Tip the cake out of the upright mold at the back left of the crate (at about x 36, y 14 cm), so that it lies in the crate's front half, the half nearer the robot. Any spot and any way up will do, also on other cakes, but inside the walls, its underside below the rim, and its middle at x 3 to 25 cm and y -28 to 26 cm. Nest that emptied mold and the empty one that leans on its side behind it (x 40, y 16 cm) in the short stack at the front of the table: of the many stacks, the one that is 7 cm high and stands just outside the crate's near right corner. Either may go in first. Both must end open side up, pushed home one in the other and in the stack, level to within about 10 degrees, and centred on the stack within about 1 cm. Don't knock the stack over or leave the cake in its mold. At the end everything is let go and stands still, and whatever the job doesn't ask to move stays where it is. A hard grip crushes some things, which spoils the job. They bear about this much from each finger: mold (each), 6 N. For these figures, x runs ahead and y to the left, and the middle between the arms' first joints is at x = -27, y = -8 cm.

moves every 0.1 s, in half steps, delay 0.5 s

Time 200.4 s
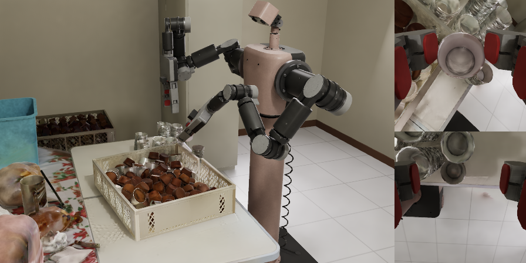C520 R469666793502600499464501593106e480612823 L489673724459564565555461573055e562647621

L524508566484534520500
L514500537493516509500
L503498512
hold
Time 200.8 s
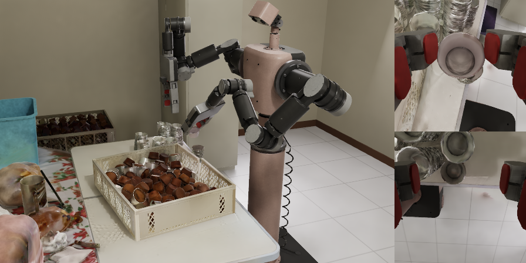C520 R469666793502600499464501593106e480612823 L497676746470567568585487550055e557641634

hold
hold
hold
L502512498
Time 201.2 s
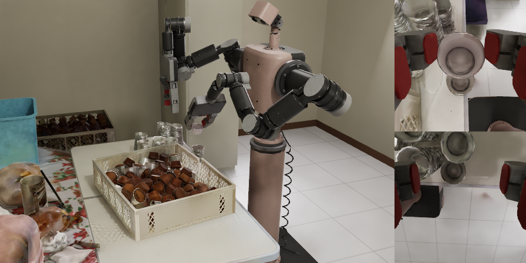C520 R469666793502600499464501593106e480612823 L501677757476569568595501533055e556637645

L504524498
L504528498
L504520498
L504520498
L504524498
L504526498
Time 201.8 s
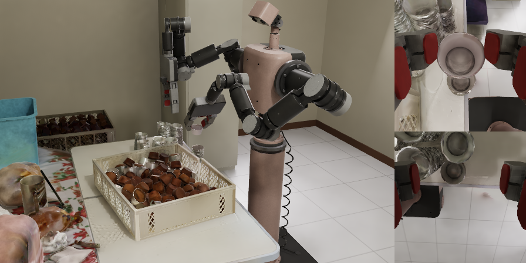C520 R469666793502600499464501593106e480612823 L501678757476569568594501533055e556638645

L504522498
L504520498
L502516498
L502514498
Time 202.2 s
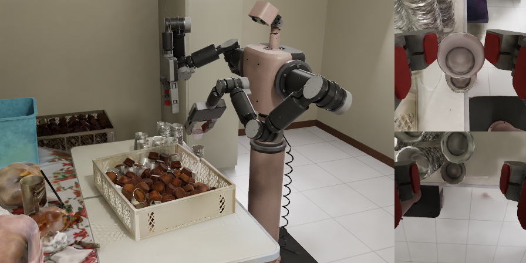C520 R469666793502600499464501593106e480612823 L501683757476569568594501533055e559642646

L500516498
L500514500
L502512500
L502512500
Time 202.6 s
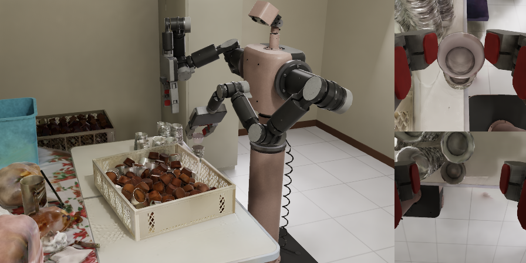C520 R469666793502600499464501593106e480612823 L502688756476570568594501533055e562646646

L500510500
L500506500
L500506498
L500508500
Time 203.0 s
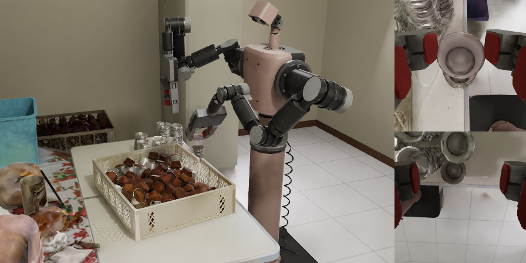C520 R469666793502600499464501593106e480612823 L502690756476569568594501533055e563647646

L500508500
L502506500
L500506500
L500506500
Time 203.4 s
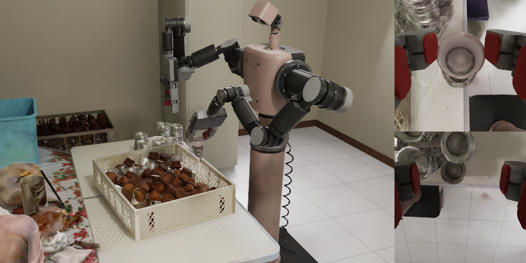C520 R469666793502600499464501593106e480612823 L502692756476569568594501533055e564649647

L500506500
L500506500e507506511
Le507506511
L502502500
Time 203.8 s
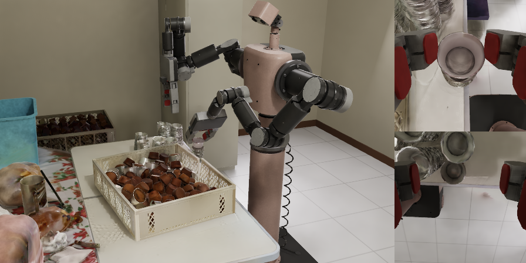C520 R469666793502600499464501593106e480612823 L503694756476569568594501533055e565649647

L500504500
L500506500
L500504500
L500504500
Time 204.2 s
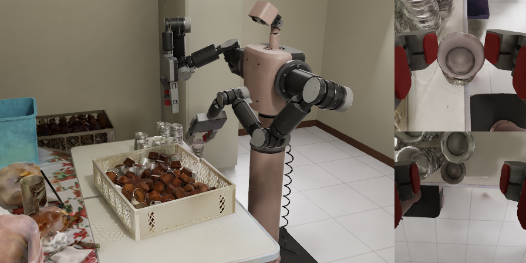C520 R469666793502600499464501593106e480612823 L503695756476569568594501533055e566650647

L500506500
L500506500
hold
hold
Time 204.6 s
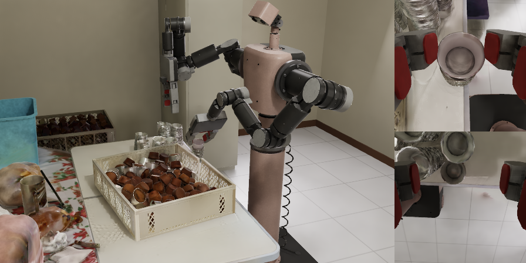C520 R469666793502600499464501593106e480612823 L503695756476569568594501533055e566651648

hold
hold
hold
L500500500500502500515
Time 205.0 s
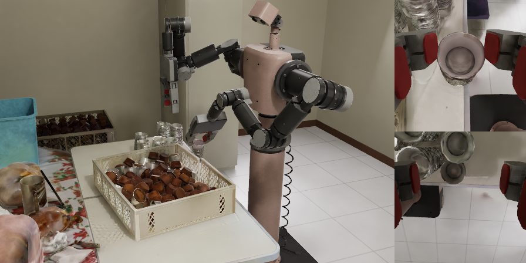C520 R469666793502600499464501593106e480612823 L503696756476569568594501533055e567651648

L500500500500502500515
hold
L500498498
L500496500
L500494500
L502482496
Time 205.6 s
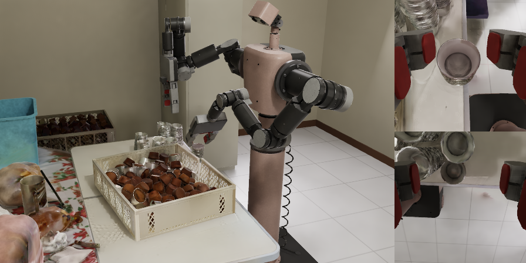C520 R469666793502600499464501593106e480612823 L503697756476569568595501532066e567651648

L503472494
L500458486
L501448476
L498440466
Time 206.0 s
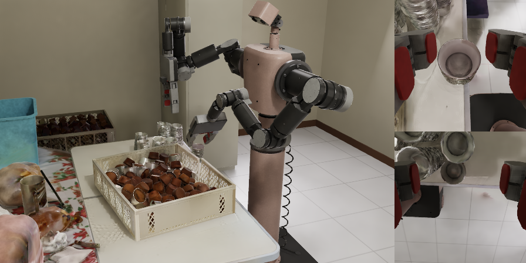C520 R469666793502600499464501593106e480612823 L503697756476570568595501532067e566651648

L495434460
L494440462
L494448466
L496472480e481480474
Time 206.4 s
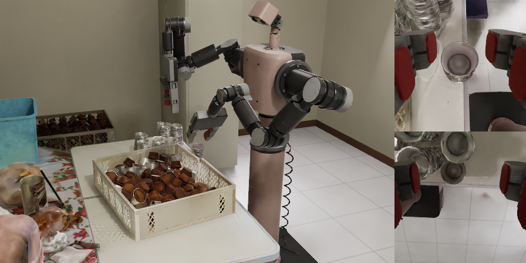C520 R469666793502600499464501593106e480612823 L503690753477570568595501532069e565649647

L498492496e490490479
hold
hold
hold
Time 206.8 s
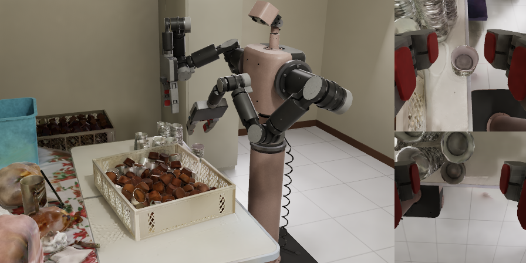C520 R469666793502600499464501593106e480612823 L503677745477570568595501532066e561645644

hold
hold
hold
hold
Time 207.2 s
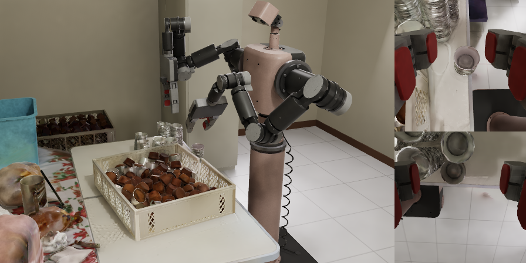C520 R469666793502600499464501593106e480612823 L502675744476569568595500533067e559643641

hold
hold
hold
hold
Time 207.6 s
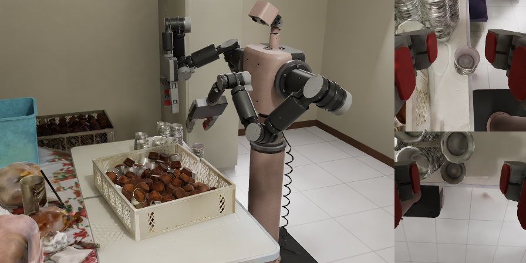C520 R469666793502600499464501593106e480612823 L502675744476569568595500533068e559643641

hold
hold
hold
hold
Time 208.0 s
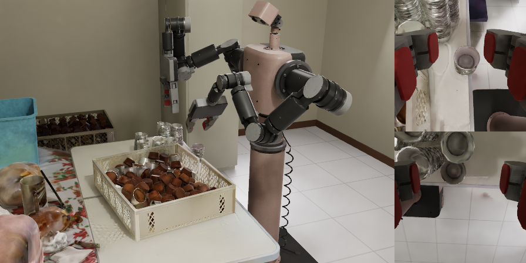C520 R469666793502600499464501593106e480612823 L502675744476569568595500532066e559643641

hold
hold
hold
hold
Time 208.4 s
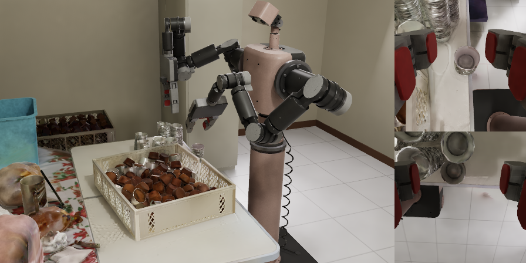C520 R469666793502600499464501593106e480612823 L502675744476569568595500532069e559643641

done
